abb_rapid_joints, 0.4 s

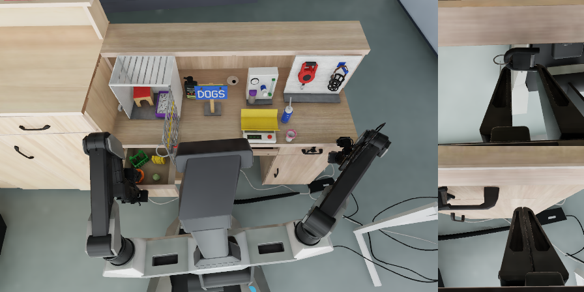R joints -45 155 -50 -61 32 -27, 336 -585 -41, 71 -7 -70, -9 -100 0, 0. L joints -2 151 -12 -66 0 4, 209 312 -48, 18 -3 -98, -9 -100 2, 22. Camera -109 -16 997, 46 -3 -89, -10 -100 -2
T_ROB_R: MoveAbsJ [-45.1,155.2,-50.1,-60.7,31.7,-27.2], vmax, fine, tool0;
T_ROB_R: g_MoveTo 0.0;
T_ROB_L: MoveAbsJ [-1.7,150.5,-12.2,-65.6,-0.3,3.8], vmax, fine, tool0;
T_ROB_L: g_MoveTo 22.0;

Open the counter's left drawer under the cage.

T_ROB_L: MoveAbsJ [-1.3,151.4,-10.5,-64.2,0.6,4.3], vmax, fine, tool0;
T_ROB_L: g_MoveTo 0.0;
